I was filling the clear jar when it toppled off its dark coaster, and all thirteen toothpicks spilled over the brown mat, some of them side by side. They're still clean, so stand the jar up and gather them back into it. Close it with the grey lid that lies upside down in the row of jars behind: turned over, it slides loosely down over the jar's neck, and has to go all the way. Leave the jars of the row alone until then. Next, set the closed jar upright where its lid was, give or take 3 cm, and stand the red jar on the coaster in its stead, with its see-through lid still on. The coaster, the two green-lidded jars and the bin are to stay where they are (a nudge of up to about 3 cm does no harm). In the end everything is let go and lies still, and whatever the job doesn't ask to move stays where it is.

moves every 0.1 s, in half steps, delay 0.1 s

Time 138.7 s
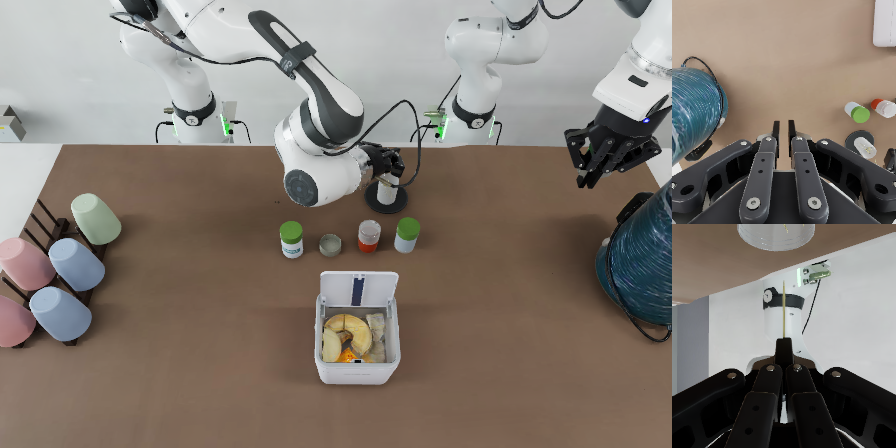C554 R539685441558543569423500564001e424598465 L602630371501600497401501513012e604582491

R488594474
R492600474
R498582478
R504562484
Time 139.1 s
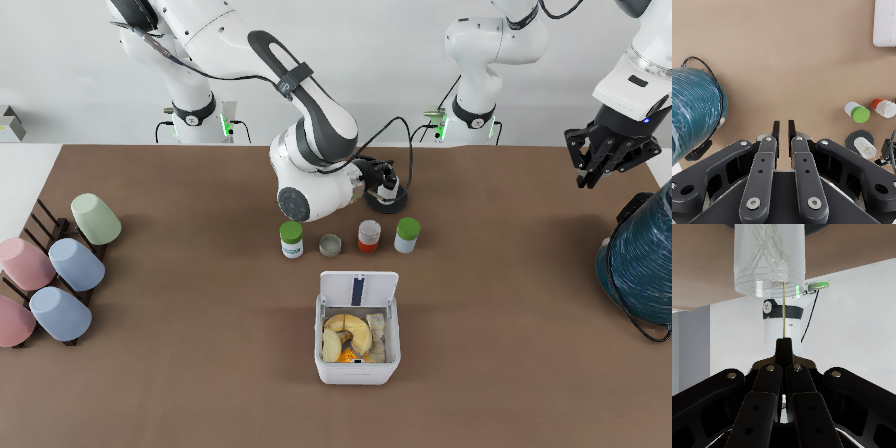C554 R537694439559541569424500565001e424601462 L602630371501600497401501513012e604582491

R508542486496498502514
R508528486496498502512
R508514484494498504510
R508504484492496504500
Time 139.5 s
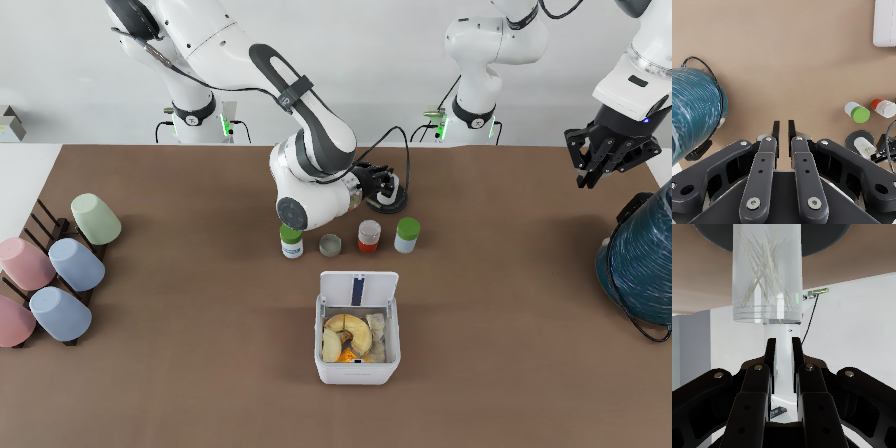C554 R536697439560540570424500565013e424603460 L602630371501600497401501513012e604582491

R500494480472492510540
R490486480454486518540
R476490476432480526540
R464492474418478532540
